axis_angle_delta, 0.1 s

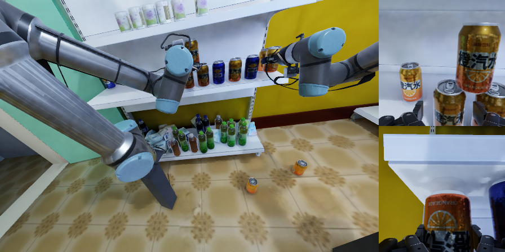R 556 -79 789, 89 30 -34, -32 95 0, 67. L 347 320 833, 88 36 -32, 38 -93 0, 74. Camera -261 41 997, 70 37 -61, 34 -92 -17

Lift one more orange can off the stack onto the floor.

right position: -0.1 0.0 -0.9; rotation: -0.57 0.82 0.01 0.4; gripper: 2.6
left gripper: 7.3
